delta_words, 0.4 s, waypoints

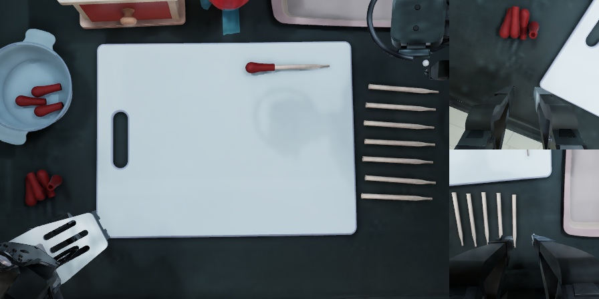R 267 605 152, -14 99 1, 7 0 100, 16. L -193 649 -73, -2 100 -1, 88 2 48, 24. Camera 714, 2 100 7, 100 -2 0

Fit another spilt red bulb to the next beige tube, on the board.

R left 10 down 21 away 4 tipnear 1 cw 1 tipright 8 open 1 L right 0 tipaway 0 open 1
